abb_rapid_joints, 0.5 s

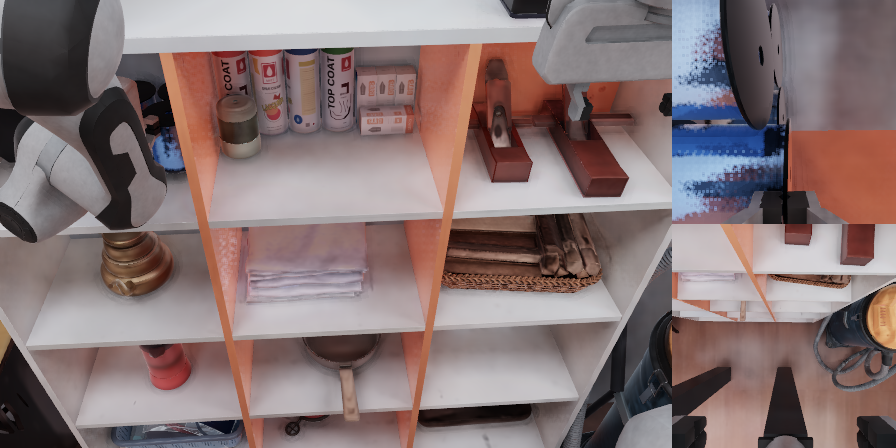R joints 0 -43 1 -145 0 103 46, 327 -300 619, 1 -1 -100, 1 -100 1, 78. L joints -38 28 40 -128 -154 116 107, 655 261 410, 90 -41 -11, 9 -5 99, 3. Camera -141 10 907, 74 -4 -67, -6 -100 -1
T_ROB_R: MoveAbsJ [0.4,-43.1,0.8,-145.4,0.3,103.0,45.5], vmax, fine, tool0;
T_ROB_R: g_MoveTo 78.0;
T_ROB_L: MoveAbsJ [-38.3,27.6,39.7,-128.5,-153.7,116.1,106.7], vmax, fine, tool0;
T_ROB_L: g_MoveTo 2.7;

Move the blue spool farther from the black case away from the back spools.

T_ROB_L: MoveAbsJ [-38.8,14.4,40.8,-144.4,-150.9,113.7,115.0], vmax, fine, tool0;
T_ROB_L: g_MoveTo 0.0;
